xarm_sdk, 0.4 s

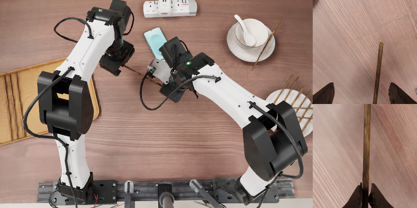R 318 -17 84, 15 25 -96, 85 -52 0, 5. L 399 144 88, -3 1 -100, 86 -51 -3, 58. Camera 16 18 889, 30 1 -95, -1 -100 -1
right.set_servo_cartesian([318.3, -16.9, 84.5, -179.8, -16.7, 58.5])
right.set_gripper_position(48)
left.set_servo_cartesian([399.1, 143.7, 88.0, -178.2, 0.7, 59.2])
left.set_gripper_position(512)

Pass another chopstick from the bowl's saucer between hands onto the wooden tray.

right.set_servo_cartesian([320.3, -3.4, 97.3, -179.3, -19.3, 59.8])
right.set_gripper_position(0)
left.set_servo_cartesian([396.7, 131.4, 87.9, -178.9, 0.9, 60.0])
left.set_gripper_position(508)
